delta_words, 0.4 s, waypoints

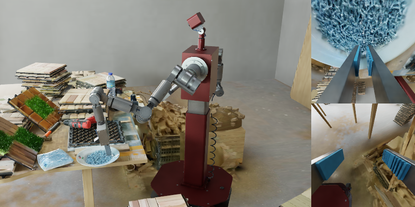R 12 922 2546, -68 70 24, 35 2 94, 74. L -238 819 1527, 16 98 7, -15 -5 99, 11. Base. Camera 868, 0 34 94, 100 0 0

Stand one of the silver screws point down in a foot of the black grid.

R right 0 L left 3 down 17 away 1 tipaway 0 close 1 B500500500
